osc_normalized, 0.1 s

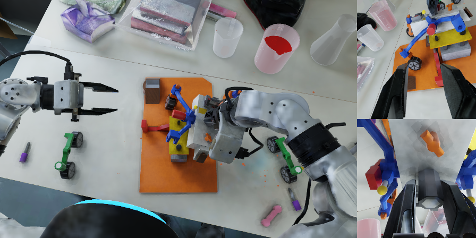R 318 -83 123, 22 33 -92, 1 94 34, 22. L 305 132 182, 28 -87 -40, -92 -12 -37, 31. Camera 83 -44 682, 37 6 -93, 16 -99 0

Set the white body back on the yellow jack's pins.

[0.002, 0.000, -0.001, 0.000, 0.005, -0.002, 0.82, 0.000, 0.000, 0.000, 0.000, 0.000, 0.000, 0.23]
